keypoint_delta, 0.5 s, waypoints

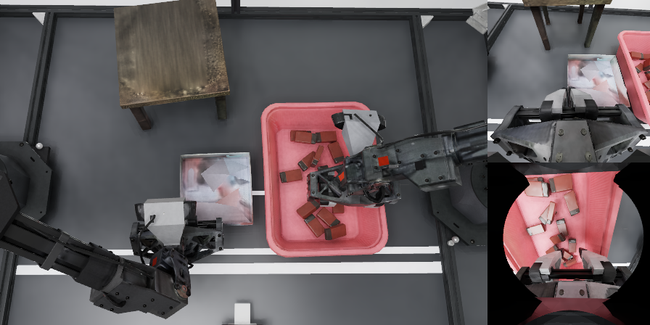R 188 754 160, 0 100 0, 100 0 -3, 37. L -110 742 140, -4 66 75, 100 0 6, 2. Camera 795, 1 96 29, 100 -1 0

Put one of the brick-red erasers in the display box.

R501529497507501500498499501 L500500500496501500505500500
